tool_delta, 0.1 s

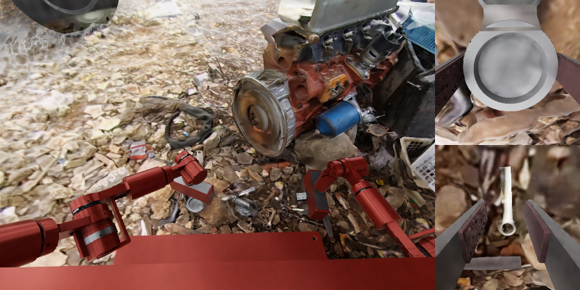R 346 844 330, 0 100 -1, 12 1 99, 35. L -102 816 343, 3 100 -4, 91 -4 -41, 76. Base. Camera 883, -1 78 62, 100 2 0

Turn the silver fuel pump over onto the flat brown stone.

R500500500500500500499 L499498504500500500460 B500500500
